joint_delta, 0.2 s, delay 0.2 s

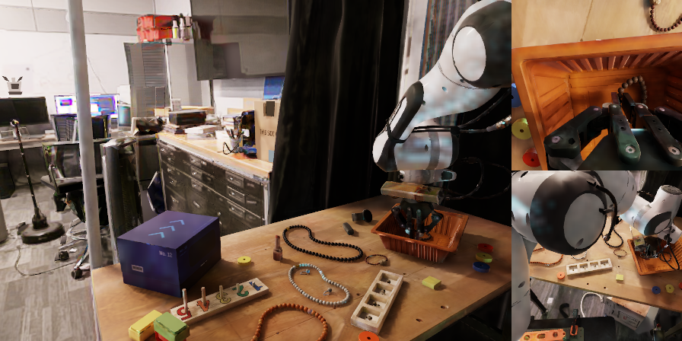R joints -17 30 -28 -109 16 134 33, 450 -428 37, -5 1 -100, 100 6 -5, 7. Camera 128 478 466, 70 -67 -25, -69 -72 -3

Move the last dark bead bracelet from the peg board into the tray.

R488508511497520532479518
